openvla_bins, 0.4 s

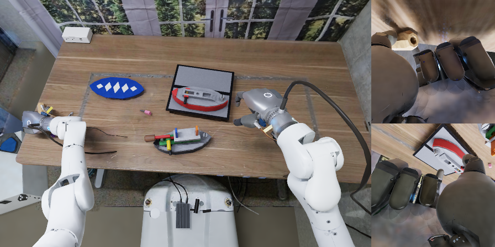R 166 -32 679, -12 27 95, -22 93 -30, 43, tips -71 -138 228, -69 -192 229, -31 -144 132, -12 -150 119, 3 -158 114. L -639 -53 963, -23 -17 96, -92 36 -15, 26, tips -66 147 221, -66 183 222, -29 146 128, -12 151 120, 5 160 111. Camera 855, -2 -42 -91

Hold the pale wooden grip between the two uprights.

128 128 128 128 128 128 119 128 128 128 128 128 128 128 128 128 128 128 128 128 128 128 150 118 98 130 130 134 0 128 128 128 128 128 128 128 128 128 128 128 128 128 128 128
